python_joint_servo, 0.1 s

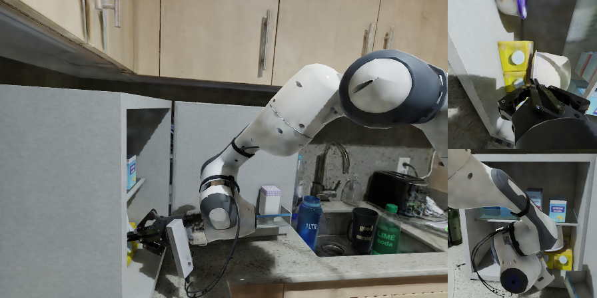R joints 6 32 1 -111 137 136 -67, 745 175 124, 78 57 -26, 20 16 97, 6. Camera 164 495 489, 63 -76 -17, -76 -65 6
arm.servo_j([0.098, 0.560, 0.024, -1.938, 2.393, 2.372, -1.165])
arm.gripper.move(0.006)

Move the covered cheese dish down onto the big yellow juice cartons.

arm.servo_j([0.109, 0.595, 0.025, -1.909, 2.430, 2.385, -1.182])
arm.gripper.move(0.000)
